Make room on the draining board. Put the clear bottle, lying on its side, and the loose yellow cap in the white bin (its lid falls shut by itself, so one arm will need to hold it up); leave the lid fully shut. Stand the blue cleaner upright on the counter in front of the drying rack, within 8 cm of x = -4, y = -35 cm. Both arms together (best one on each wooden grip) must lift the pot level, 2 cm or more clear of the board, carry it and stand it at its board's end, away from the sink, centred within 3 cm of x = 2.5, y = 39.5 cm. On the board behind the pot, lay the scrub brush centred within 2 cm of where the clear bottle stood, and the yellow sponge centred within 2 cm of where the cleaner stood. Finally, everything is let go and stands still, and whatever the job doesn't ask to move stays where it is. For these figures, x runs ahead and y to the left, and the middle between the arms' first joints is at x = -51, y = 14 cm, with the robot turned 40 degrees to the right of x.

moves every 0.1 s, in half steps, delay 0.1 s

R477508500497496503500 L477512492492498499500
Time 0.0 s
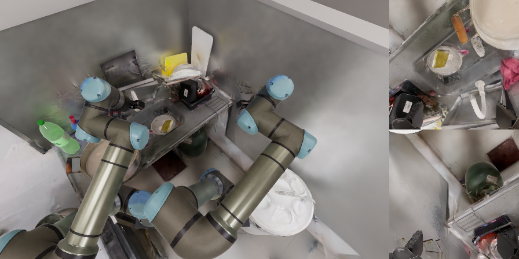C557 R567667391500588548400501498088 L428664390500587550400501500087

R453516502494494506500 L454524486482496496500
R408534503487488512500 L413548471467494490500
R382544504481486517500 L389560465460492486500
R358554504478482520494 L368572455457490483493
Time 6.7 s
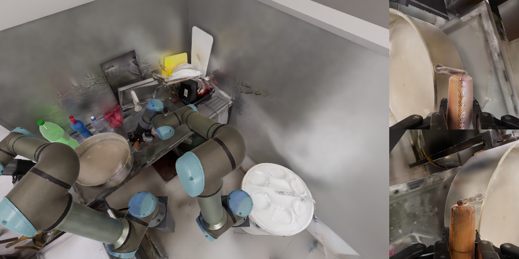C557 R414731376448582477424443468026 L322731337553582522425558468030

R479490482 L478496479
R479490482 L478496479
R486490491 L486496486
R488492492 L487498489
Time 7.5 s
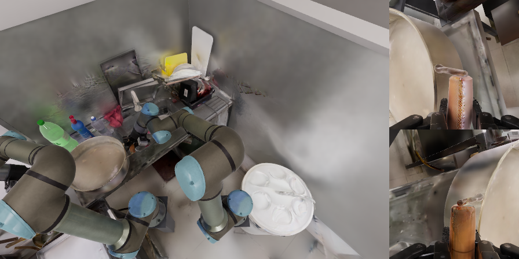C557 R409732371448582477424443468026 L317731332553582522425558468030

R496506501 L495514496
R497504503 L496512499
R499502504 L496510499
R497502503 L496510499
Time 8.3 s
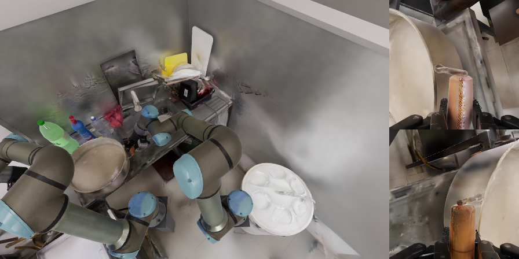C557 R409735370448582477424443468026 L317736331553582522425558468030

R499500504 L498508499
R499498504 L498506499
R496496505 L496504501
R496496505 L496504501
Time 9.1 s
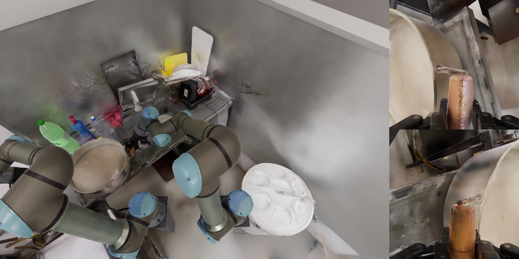C557 R409737370448582477424443468026 L317738331553582522425558468030

R499496504 L498504499
R496496505 L496502501
R496496505 L496504501
R497496503 L496504501
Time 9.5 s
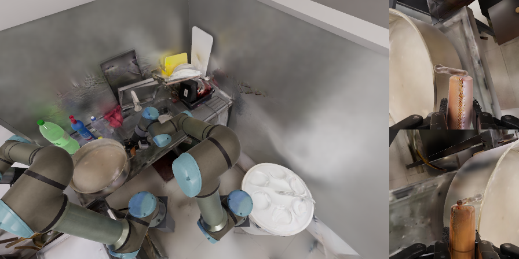C557 R409738370448582477424443468026 L317739331553582522425558468030

R497498503 L498504499
R499498504 L498504499
R499496504
R499494504
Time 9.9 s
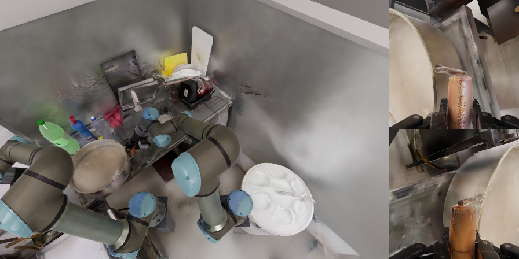C557 R409739370448582477424443468026 L316740331553582522425557468030

R497494503
R497494503
R497494503
R499494502
R499494502
R499494502
R499494504
R499494504
R499494504500500500526 L498498499500500500521
R499492504500500500526 L498498499500500500521
R512474508502500501526 L485478495500500500521
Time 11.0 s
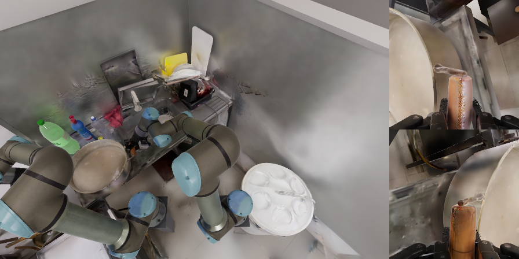C557 R409738370448582477424443468034 L316739331553582522425558468035

R526456511502500501518 L474460489500500500516
R545436518500500500506 L463444485
R551430518 L462444482
R578442513492506499500 L474448508502498511500
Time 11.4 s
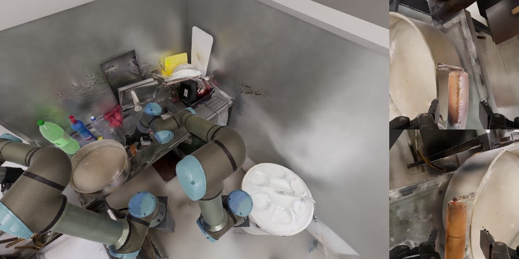C557 R415728373448582477424443468052 L311730329553582523425557468051

R600462506484512498500 L491456531506494524500
R632492494473520497500 L519464577513488541513
R645508488469524497500 L532466601516486550513
R654526481467528497500 L546472621521484554522
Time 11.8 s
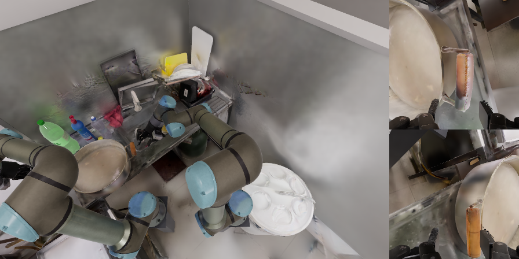C557 R437725373446579472421440484052 L311723340532589531416542466063

R652532480467528497500 L550476620523482553511
R650538477467528497493 L557486620527480550519
R650540477467528497493 L558490616526480545511
R649542475467530497489 L557498614528482542513
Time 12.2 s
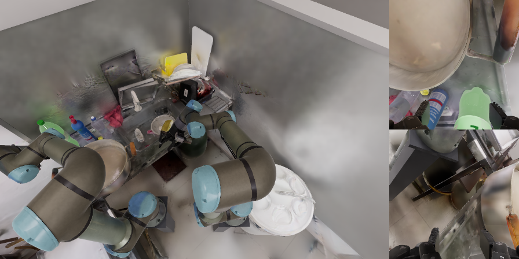C557 R465731369441573466420441512045 L321719362497588548410519460082

R651542476467530497495 L556500611528482542505
R649542475469532497492 L554504611528482540500
R650542473468532499495 L553506608529484538500
R647542470470534500491 L536516596526488528500
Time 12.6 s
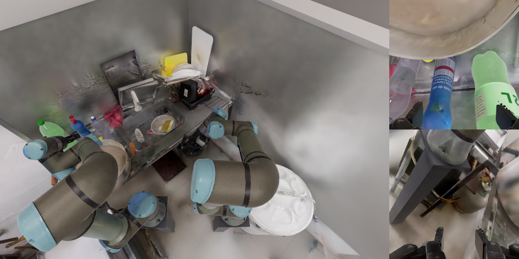C557 R492739365435567464424448539037 L331719383470573561412504452087

R647540468470534502495 L522526580520490520500
R646538465471536503491 L501532556509494510500
R645538463471538503500 L492532540
R628532463477536505493 L489522517
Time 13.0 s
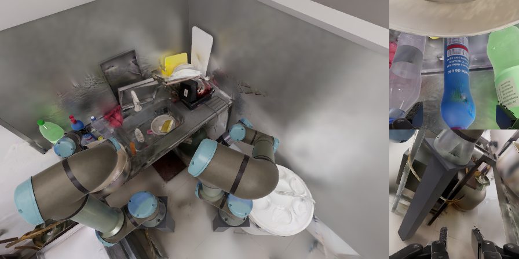C557 R519746359427560468437456564028 L332723394461564566414500449087

R610526465480532503500 L497510509
R575516474486522503500
R552512478490516503500
R523506489495508502500
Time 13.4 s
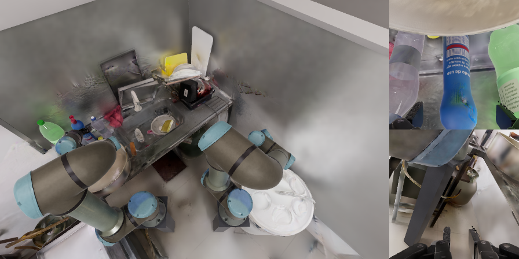C557 R536750354421556475449462577025 L332724396461564566414500449087

R509502493
hold
hold
hold
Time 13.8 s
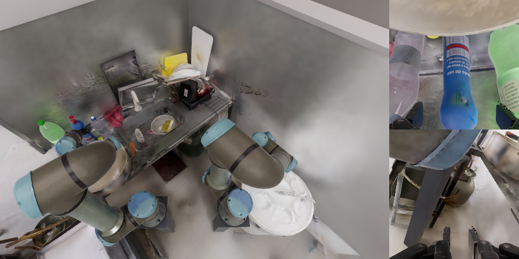C557 R537750354420555476451462578025 L332724396461564566414500449087

L493516513
L486528527
L476542544
L472546549
L472546547
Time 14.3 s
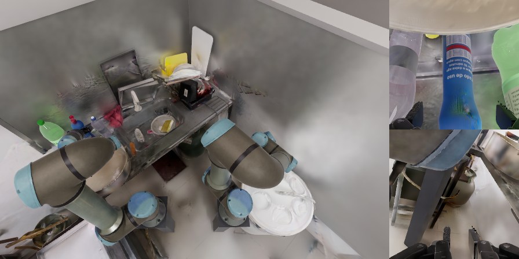C557 R537750353420555476451463579025 L329731402461565565414500449087

L476538542
L483526530
L488518521
L492508510500500500460
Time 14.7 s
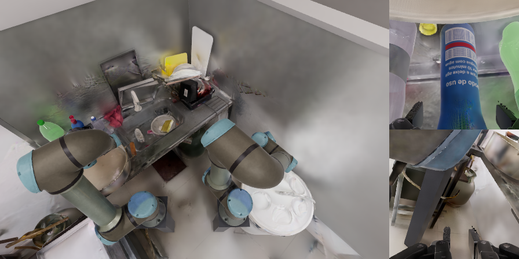C557 R537750353420555476451463579025 L325737408461565565414500449087

L495504507500500500460
L497500503500500500460
L497500501500500500460
L497498501502500501460
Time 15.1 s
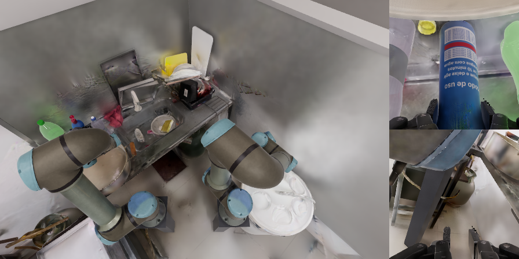C557 R537750353420555476451463579025 L325738409461565565414500449053

L499498502500500500460
L499498502500500500460
L500500500500500500460
hold
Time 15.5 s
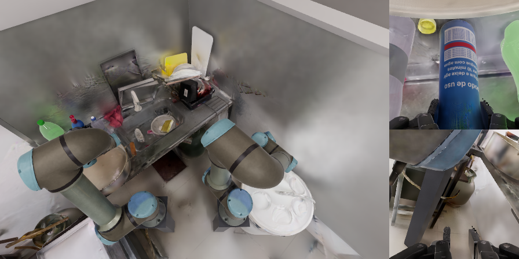C557 R537750353420555476451463579025 L325738409461565565414500449052

hold
hold
hold
R524506494499508497500 L500474500
R548512485497516497500 L500448500
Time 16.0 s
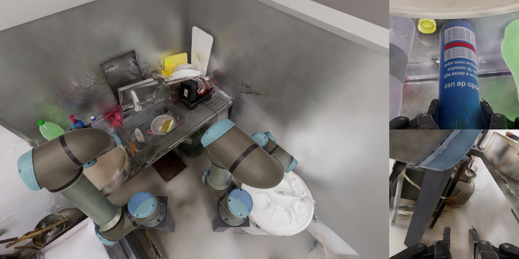C557 R537750353420555477451463579025 L325737409461565565414500449052

R591520467494530494500 L505400493499502502490
R612526453491540495500 L509374486
R631528436489550494500 L528352470497510503490
R633530431489554496500 L543354458496514505490
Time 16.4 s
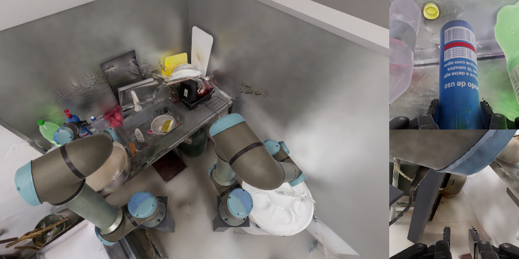C557 R556754345418557493470469590025 L327717406462565565413499450052

R632530418491560497495 L573368452495524507490
R627530412492562499495 L591384454495526507490
R617532399493568502491 L620418473497532503490
R612534394492570504500 L636438489497534501490
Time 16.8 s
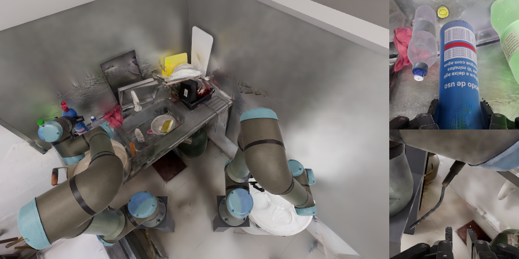C557 R577759332421559518502474597020 L340697399469566568407495463052

R598540382494578504492 L651470518501538498490
R589542377498580506500 L652484531503536497490
R569548374504582508492 L655506547505536493490
R559552372506582508495 L654512551505534493490
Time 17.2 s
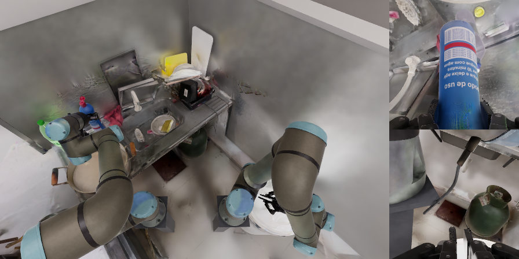C557 R596767307440556556555478581011 L370692403488566574401497488052

R539558374509584510491 L652520557504534495490
R529560372511584510495 L649522560504532495490
R515560380516582514494 L648526561502530494490
R510560383519582518500 L648528561502530494490
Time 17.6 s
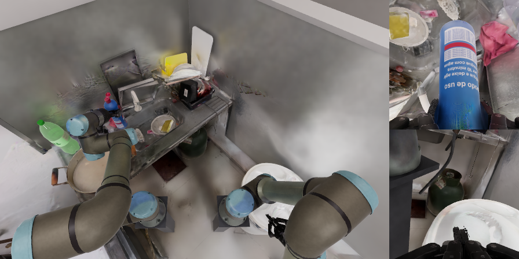C557 R602778284474548584589479540002 L398696414507564576400501508052

R504562389523580519500 L649530560501530498490
R501564392525580520500 L647532559502530501490
R498564406525574520500 L647532557502530501490
R499564415525572520500 L646532556500530500490
